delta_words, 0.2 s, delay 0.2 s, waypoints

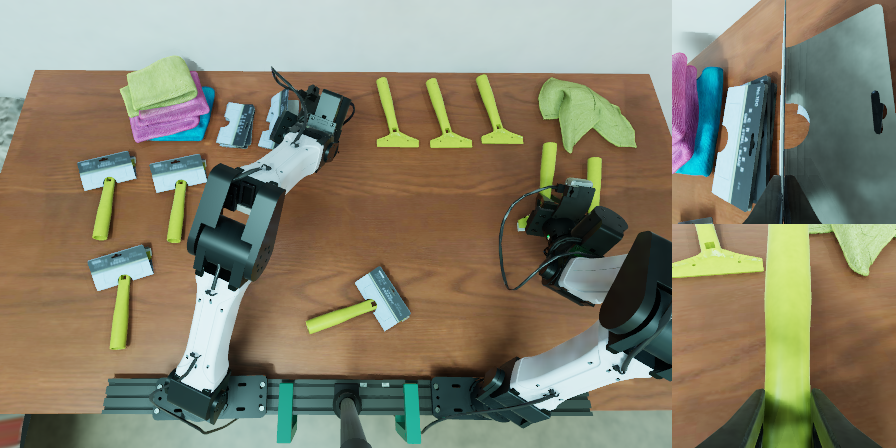R 461 742 325, 15 48 86, 99 -2 -16, 23. L -116 728 494, -55 55 63, 71 71 0, 1. Camera 794, 1 94 34, 100 -1 0

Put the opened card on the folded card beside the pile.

R left 11 down 37 near 16 tipnear 4 cw 2 tipleft 2 close 23 L left 3 down 11 away 2 tipleft 1 close 1
